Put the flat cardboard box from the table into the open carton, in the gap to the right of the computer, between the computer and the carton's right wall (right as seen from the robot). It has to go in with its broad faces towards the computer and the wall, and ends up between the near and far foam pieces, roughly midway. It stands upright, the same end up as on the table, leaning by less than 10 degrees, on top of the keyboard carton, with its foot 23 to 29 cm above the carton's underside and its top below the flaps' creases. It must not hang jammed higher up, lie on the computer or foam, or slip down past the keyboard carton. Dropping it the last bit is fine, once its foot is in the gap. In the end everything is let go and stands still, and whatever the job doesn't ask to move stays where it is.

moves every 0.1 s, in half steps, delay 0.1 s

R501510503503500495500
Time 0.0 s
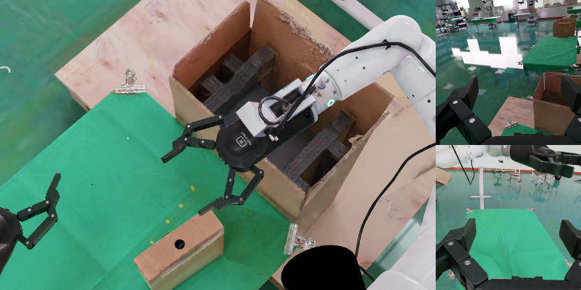C568 R481739323418509443443494582096e600740349 L430729337532505595594510467096e431737204

R500520504506500490500
R498542511514498478500
R497560519520498468500
R495570527526498462500e468432539
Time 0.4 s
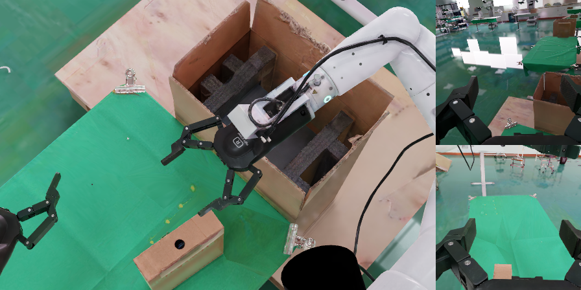C568 R480746325420523444442497581096e598735352 L430729337532505595594510467096e431737204

R494578529529498457500e453426541
R487576528530498455500
R482572522532496456500
R479570508532494456500
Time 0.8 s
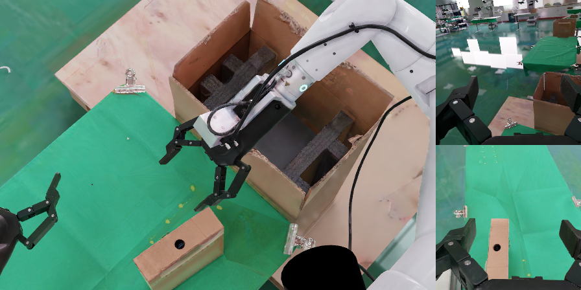C568 R479763331434557451441501581096e587722359 L430729337532505595594510467096e431737204

R477570500532494456500e390418518
R479574484532494456500e384418505
R483578478532496456500
R497582463531494458500
